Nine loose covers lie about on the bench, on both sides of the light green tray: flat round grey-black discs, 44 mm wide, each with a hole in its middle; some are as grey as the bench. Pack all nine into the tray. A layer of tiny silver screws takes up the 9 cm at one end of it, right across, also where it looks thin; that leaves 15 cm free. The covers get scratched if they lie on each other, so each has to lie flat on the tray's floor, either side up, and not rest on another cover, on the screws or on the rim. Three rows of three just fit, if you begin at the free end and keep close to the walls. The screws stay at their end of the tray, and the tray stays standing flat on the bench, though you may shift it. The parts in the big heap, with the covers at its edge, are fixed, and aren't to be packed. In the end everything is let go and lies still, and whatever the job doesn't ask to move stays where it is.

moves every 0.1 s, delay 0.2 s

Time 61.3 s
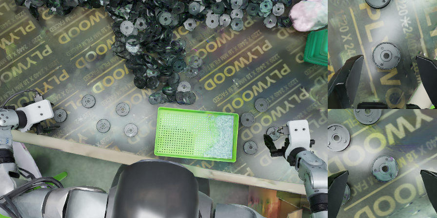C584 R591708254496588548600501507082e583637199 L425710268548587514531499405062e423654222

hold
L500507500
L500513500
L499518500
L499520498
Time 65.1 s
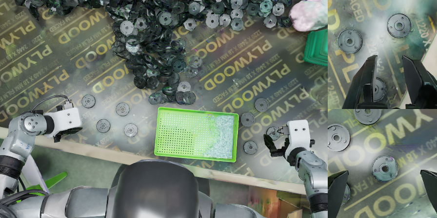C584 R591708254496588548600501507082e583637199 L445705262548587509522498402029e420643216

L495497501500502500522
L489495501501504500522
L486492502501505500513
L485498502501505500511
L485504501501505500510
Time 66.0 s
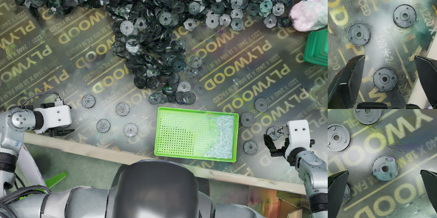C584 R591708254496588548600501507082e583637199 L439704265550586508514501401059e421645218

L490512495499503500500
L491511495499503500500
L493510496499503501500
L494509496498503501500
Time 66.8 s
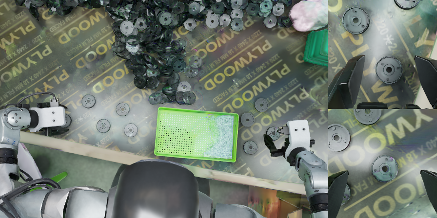C584 R591708254496588548600501507082e583637199 L434709265549587505508501400059e422652221

L496506497499502500500
L496506497
L497505497499502501500
L497505496
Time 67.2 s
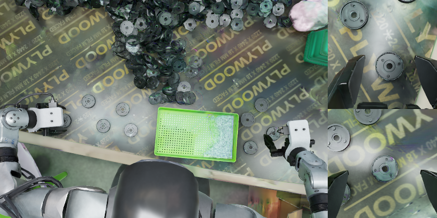C584 R591708254496588548600501507082e583637199 L432711265550587504507501400059e423653222

L497505497499502501500
L497505498499502500500
L498506497e501500507
L498505496e500497506
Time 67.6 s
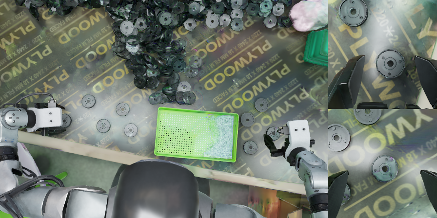C584 R591708254496588548600501507082e583637199 L431712265549587504505502400059e423654223

L498504496
L498503498
L497503499
L498504499
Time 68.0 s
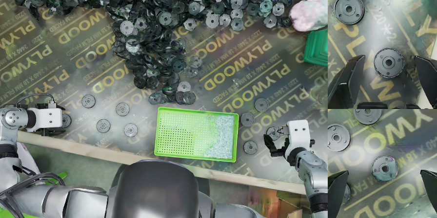C584 R591708254496588548600501507082e583637199 L431713264550587502504500400059e423654225

L499504497
L499503497
L500502497
L500502497
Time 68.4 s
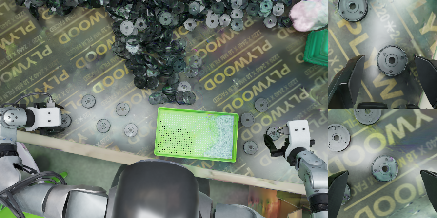C584 R591708254496588548600501507082e583637199 L430713265550587504505502400059e424655226

L501502497
L500502498
L500501498
hold
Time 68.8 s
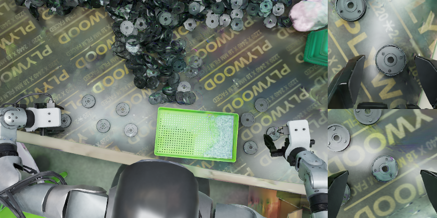C584 R591708254496588548600501507082e583637199 L430713265550587503504501400059e424655226

hold
hold
hold
L499506501
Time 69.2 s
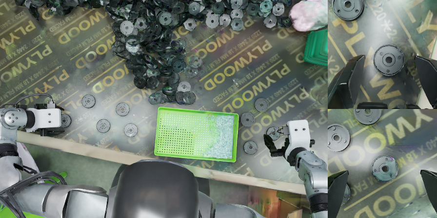C584 R591708254496588548600501507082e583637199 L430714264550587502504500400059e424656226

L498512501
L498514500
L497512497
L498509498
L499507498
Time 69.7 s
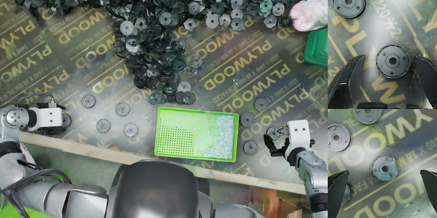C584 R591708254496588548600501507082e583637199 L430716265550587503504501400059e425658228

L499506498
L500503499499501500470
L501502499499501500470
L501502499500501500481
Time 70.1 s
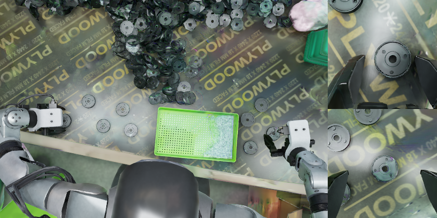C584 R591708254496588548600501507082e583637199 L429719265549587502504500400053e427660229

L502502499500501500487
L501502499500501500487
L501501499499500500487
L505495498
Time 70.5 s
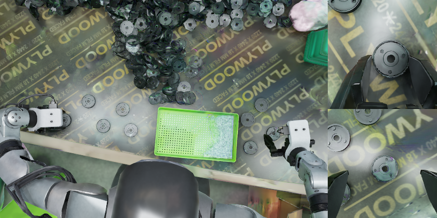C584 R591708254496588548600501507082e583637199 L429719265549587502503500400042e427660230

L510488498500501500490
L526477496
L540467501503502498490
L552462501503503497490e488446492
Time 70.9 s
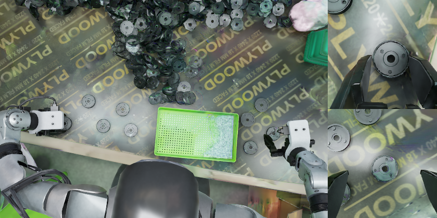C584 R591708254496588548600501507082e583637199 L430718262548588499502497400042e425656226

L557462504504502496490e495444504
L545472502503502497490
L535481505503501496490
L525488507504501497490
